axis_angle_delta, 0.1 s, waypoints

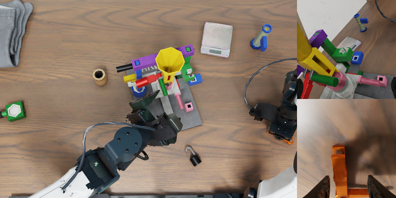R 220 -383 21, -22 -21 -95, 85 -52 -8, 40. L 242 -8 221, 74 -63 -25, -65 -58 -48, 90. Camera 22 38 925, 33 0 -95, 0 -100 0

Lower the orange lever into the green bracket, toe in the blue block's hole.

right position: -0.9 0.2 -0.3; rotation: -0.12 0.99 0.12 1.2; gripper: 4.0
left position: 0.0 0.1 0.0; rotation: -0.55 0.40 -0.73 0.8; gripper: 9.1
